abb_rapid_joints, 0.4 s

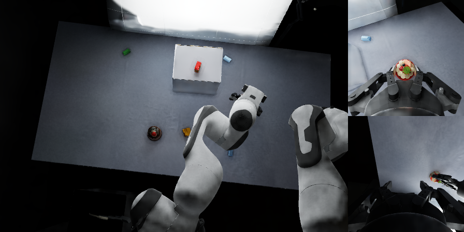R joints 8 30 -23 -109 48 152 73, 693 -401 150, 41 10 -91, -22 98 1, 85. L joints -36 65 7 -67 -3 162 -52, 740 -196 35, 46 -21 -86, -42 -91 0, 53. Camera 366 62 1308, 21 3 -98, 11 -99 0
T_ROB_R: MoveAbsJ [8.2,29.8,-22.9,-108.5,48.2,151.8,72.8], vmax, fine, tool0;
T_ROB_R: g_MoveTo 84.9;
T_ROB_L: MoveAbsJ [-36.3,64.6,6.5,-67.5,-3.2,161.8,-51.8], vmax, fine, tool0;
T_ROB_L: g_MoveTo 52.7;

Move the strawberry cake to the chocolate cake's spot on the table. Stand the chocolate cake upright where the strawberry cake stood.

T_ROB_R: MoveAbsJ [8.2,29.6,-23.0,-108.8,48.1,151.9,72.7], vmax, fine, tool0;
T_ROB_R: g_MoveTo 84.8;
T_ROB_L: MoveAbsJ [-36.3,64.6,6.5,-67.4,-3.0,161.4,-51.9], vmax, fine, tool0;
T_ROB_L: g_MoveTo 84.8;
